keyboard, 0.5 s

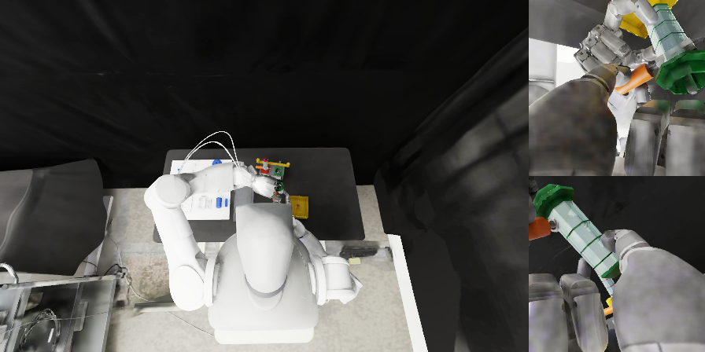R 75 1039 336, 8 -68 73, 96 -15 -23, 27, tips -40 -78 197, -39 -114 197, -19 -77 100, 0 -79 94, 19 -84 81. L 45 997 298, 43 90 6, 88 -40 -28, 13, tips -39 87 192, -38 108 194, -17 76 101, 2 78 95, 22 81 85. Camera 1268, -1 93 37, 100 1 0

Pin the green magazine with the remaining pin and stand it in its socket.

R> x27 L> d2 r1 w8 x13
